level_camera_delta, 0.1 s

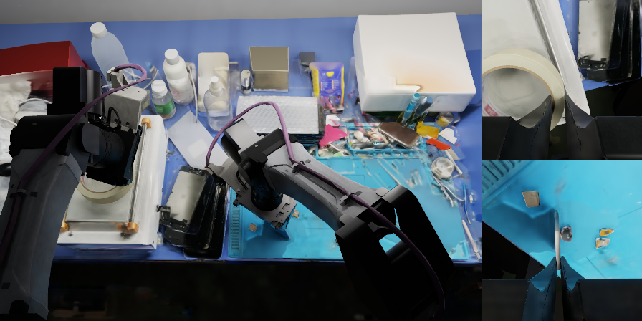R 36 827 279, -4 100 -1, 58 4 81, 3. L -233 687 327, 12 91 39, 95 1 -32, 13. Camera 867, -4 89 45, 100 5 0

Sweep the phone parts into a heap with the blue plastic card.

R517501519502501496497 L500500500500500500487
